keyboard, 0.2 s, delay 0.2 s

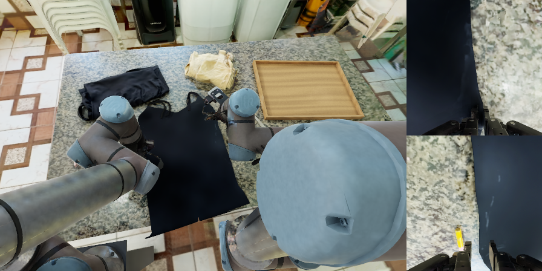R 121 709 449, -7 90 42, -99 0 -16, 26. L -194 758 298, 0 100 0, -99 0 -16, 9. Camera 777, 6 89 45, 100 -7 0

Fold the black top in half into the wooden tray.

R> x1 L> x9
